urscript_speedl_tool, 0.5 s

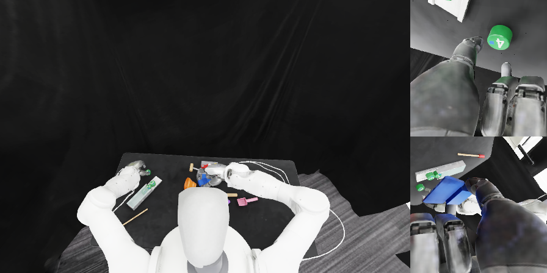R -19 980 503, -65 70 -29, 41 0 -91, 28, tips -34 -76 201, -33 -112 199, -19 -75 100, -1 -79 94, 18 -86 82. L -377 1161 682, 26 94 23, -61 -2 80, 45, tips -48 68 200, -47 122 199, -27 76 99, -7 78 93, 13 87 85. Camera 1209, 0 77 64, 100 0 0

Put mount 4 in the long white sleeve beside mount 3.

speedl(in_tool([0.000, 0.000, 0.000, 0.00, 0.00, 0.00]), a=5) # right
rq_move(216) # right
set_thumb([0.000, 0.000, 0.000]) # right
set_index([0.000, 0.000, 0.000]) # right
set_middle([0.000, 0.000, 0.000]) # right
set_ring([0.000, 0.000, 0.000]) # right
set_little([0.000, 0.000, 0.000]) # right
speedl(in_tool([0.010, -0.004, 0.055, -0.04, 0.02, -0.24]), a=5) # left
rq_move(132) # left
set_thumb([0.000, 0.000, 0.000]) # left
set_index([0.000, 0.000, 0.000]) # left
set_middle([0.000, 0.000, 0.000]) # left
set_ring([0.000, 0.000, 0.000]) # left
set_little([0.000, 0.000, 0.000]) # left
